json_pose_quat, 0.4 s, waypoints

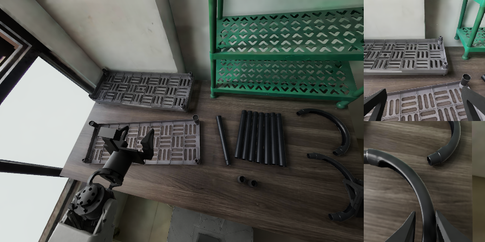R 433 -402 44, 70 11 -71, 17 -98 1, 24. L 446 247 226, 93 1 -36, 0 -100 -1, 89. Camera 333 -2 623, 37 27 -89, 21 -96 -20
{"right": {"position": [0.433, -0.402, 0.044], "rotation": [0.027, -0.920, -0.084, -0.381], "gripper": 0.024}, "left": {"position": [0.446, 0.247, 0.226], "rotation": [0.006, -0.824, 0.004, -0.567], "gripper": 0.089}}

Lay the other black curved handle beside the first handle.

{"right": {"position": [0.429, -0.399, 0.016], "rotation": [0.034, -0.920, -0.085, -0.381], "gripper": 0.000}}
